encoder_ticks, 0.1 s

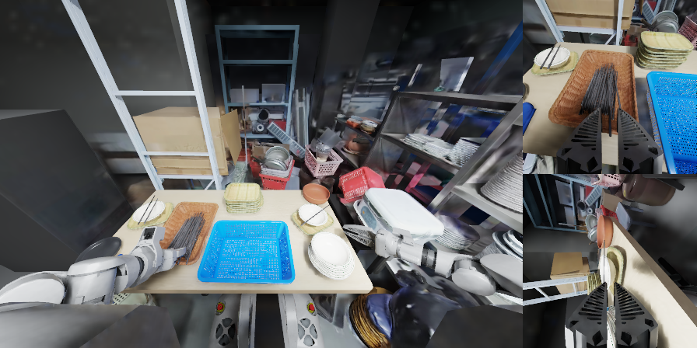R joints -87 -59 2 -63 109 -57 35, 317 -374 94, 69 63 -35, -27 -23 -94, 14. L joints 127 42 -31 -146 -78 46 39, 209 359 103, 62 7 -78, 11 -99 0, 35. Base. Camera -114 24 683, 84 0 -55, 0 -100 0
1055,1373,2075,1331,3291,1399,2443,14,3494,2527,1697,391,1161,2573,2496,35,0,0,2048

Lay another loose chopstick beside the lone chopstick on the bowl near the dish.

1055,1373,2075,1331,3291,1399,2443,16,3494,2527,1698,392,1163,2571,2494,35,0,0,2048
